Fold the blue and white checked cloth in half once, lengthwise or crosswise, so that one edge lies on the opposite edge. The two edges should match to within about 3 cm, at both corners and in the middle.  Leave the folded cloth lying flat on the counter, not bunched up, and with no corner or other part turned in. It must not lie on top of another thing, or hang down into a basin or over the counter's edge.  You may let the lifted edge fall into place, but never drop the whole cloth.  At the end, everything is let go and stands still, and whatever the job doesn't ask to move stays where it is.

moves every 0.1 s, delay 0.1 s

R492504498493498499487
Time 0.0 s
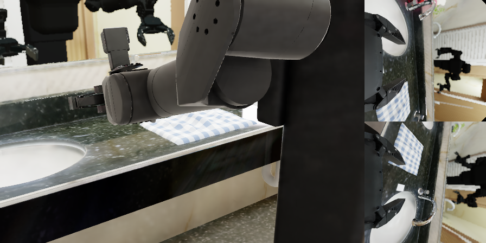C518 R566562553437560549563503578107e638517444 L455561474457527586589498545108e524507354

R484508495486495498487
R472508497483496494466e508546584
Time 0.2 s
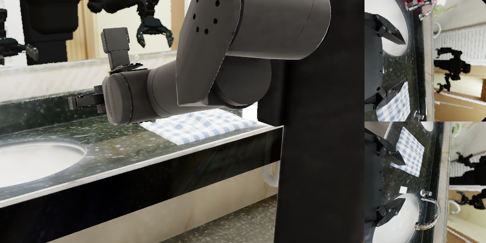C518 R564564551436565541561510579099e639521451 L455561474457527586589498545108e524507354

R466512498480499491472e485563617
R461515498480502486460e492532636
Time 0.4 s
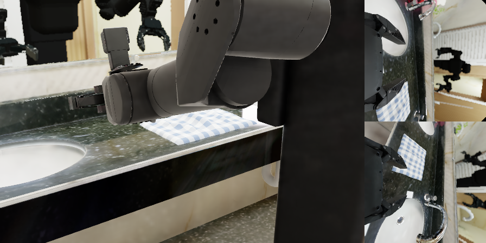C518 R557568550441574531563519575073e639531470 L455561474457527586589498545108e524507354

R460520498479505480470e515476648
R461528489478509471472e515445661
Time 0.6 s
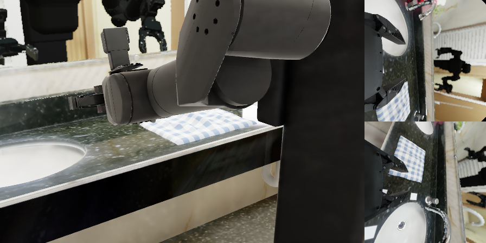C518 R551569552441575530564521574055e639532482 L455561474457527586589498545108e524507354

R469538485476515460484e492436674
R488548482476519454492e473444658
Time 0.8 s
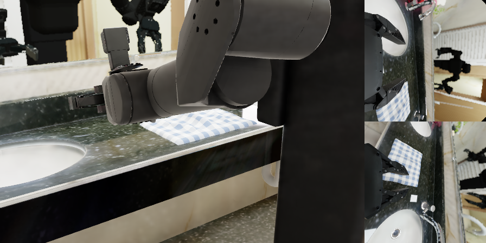C518 R534567550442578525564525573042e639528503 L455561474457527586589498545108e524507354

R513557484479521447500e456460630
R536555490485519449500e460467594
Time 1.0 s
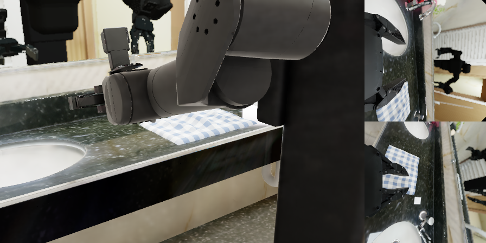C518 R529571548451585521570524567041e635526516 L455561474457527586589498545108e524507354

R543542497491514457500e469473564
R535525501496508472500e482481536
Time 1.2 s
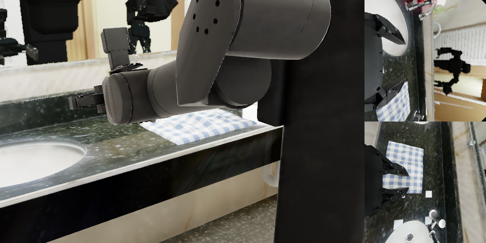C518 R538581546484597517582504557041e629521530 L455561474457527586589498545108e524507354

R512507503500501491500
hold
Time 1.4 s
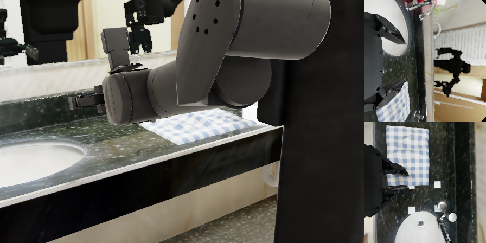C518 R540582547488598517582500557041e628519532 L455561474457527586589498545108e524507354

hold
hold
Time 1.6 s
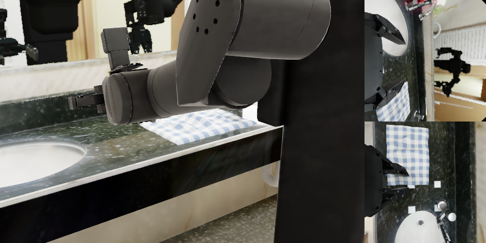C518 R540582547488598517582500557041e628519532 L455561474457527586589498545108e524507354

hold
R504509502
R508518504500499500500
R508521503e505491503
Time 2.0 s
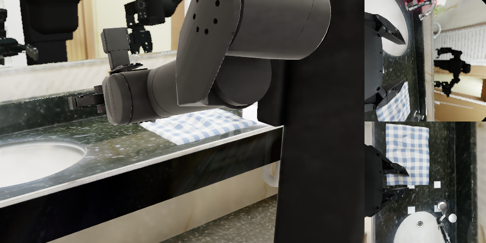C518 R541586548487598517581501558041e629518532 L455561474457527586589498545108e524507354

R504520501e502492504
R502514501500500499492
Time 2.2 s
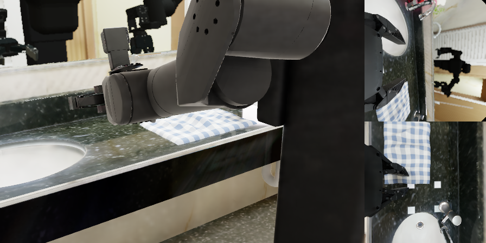C518 R542590548488598517581500558040e629517533 L455561474457527586589498545108e524507354

R501510500500500499492
R500505500500500500469
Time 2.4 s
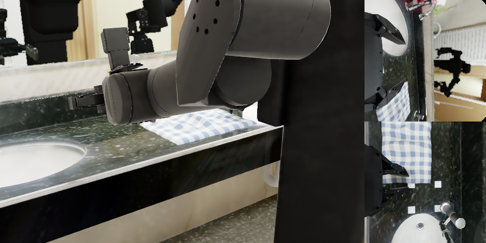C518 R542591548488598517582499558035e629517533 L455561474457527586589498545108e524507354

R499502499500500500472e500494504
R500501500500500500481e500493505
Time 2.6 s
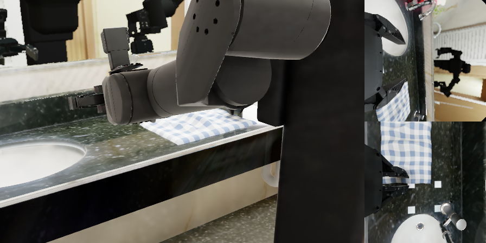C518 R542592548488598517582500558012e629516533 L455561474457527586589498545108e524507354

R500500501500500500495
hold
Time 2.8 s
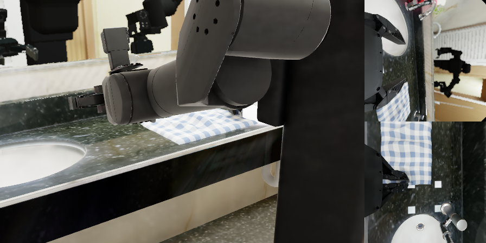C518 R542592548488598517581500558009e629515534 L455561474457527586589498545108e524507354

hold
R498494499
R497487498
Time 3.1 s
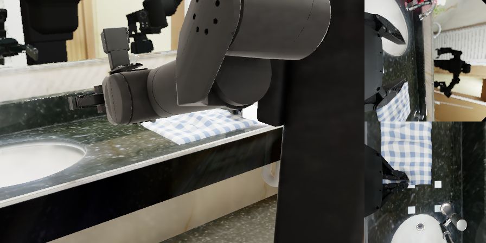C518 R542590547489598516582500558009e629515534 L455561474457527586589498545108e524507354

R488470493
R481456489
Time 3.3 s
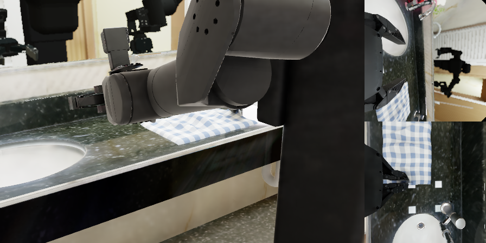C518 R541586546490598516582499557009e628515535 L455561474457527586589498545108e524507354

R468448482502499501500e474482530
R461447477e460454549
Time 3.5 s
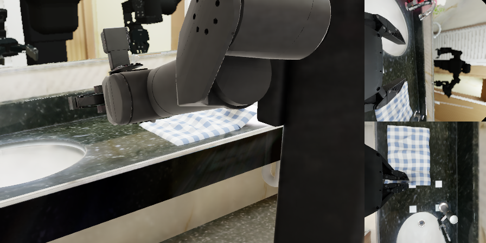C518 R535577542489598516582500557009e624513540 L455561474457527586589498545108e524507354

R467457481504498498500e457445548
R471464485504499497500e453446541
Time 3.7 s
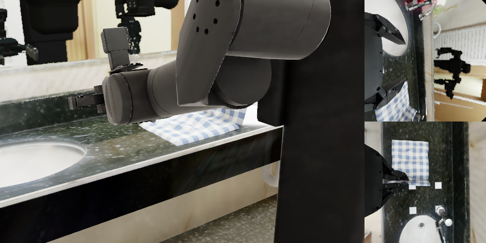C518 R528569537490598516582499557009e615504549 L455561474457527586589498545108e524507354

R482477491504499498500e467462526
R492487499504499499500e484478513
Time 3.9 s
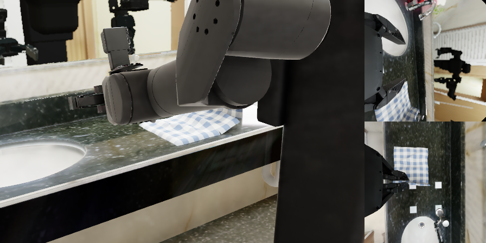C518 R526565535491598518582497557009e611500552 L455561474457527586589498545108e524507354

R498495501
hold
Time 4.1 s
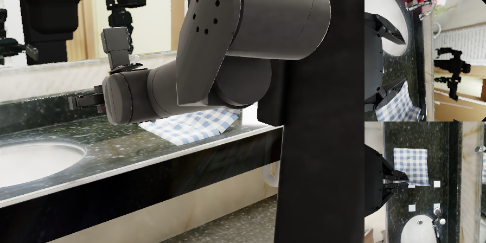C518 R525564536491598519582496558009e609497553 L455561474457527586589498545108e524507354

hold
hold
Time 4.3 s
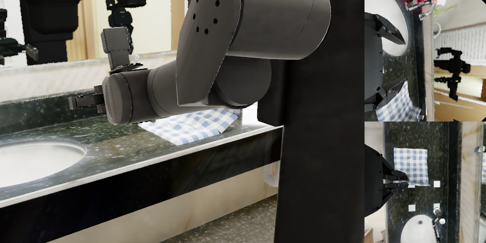C518 R525564536491598519582496558009e609497554 L455561474457527586589498545108e524507354

R489494492500500499500
R479488485501499498500
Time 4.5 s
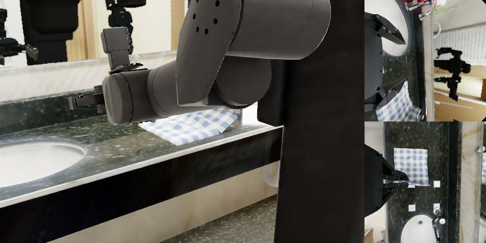C518 R524564534492598518582496557009e605495555 L455561474457527586589498545108e524507354

R468486480504498497500
R462487476505498496500
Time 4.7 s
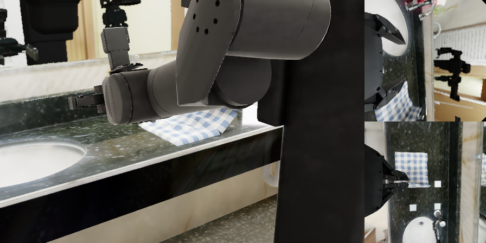C518 R518561530494598520582494557009e594490558 L455561474457527586589498545108e524507354

R458497473505498495500e414466502
R456505472505499495500e414476491
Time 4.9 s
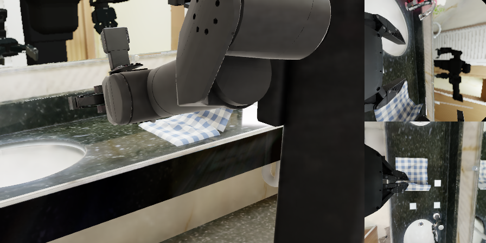C518 R509560524497597522581489558009e578484558 L455561474457527586589498545108e524507354

R459516473505498496500
R461524473504498497500
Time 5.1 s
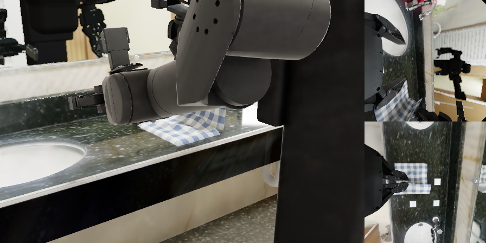C518 R501563518500597526580485558009e562482556 L455561474457527586589498545108e524507354

R468533476
R473538479e458509478
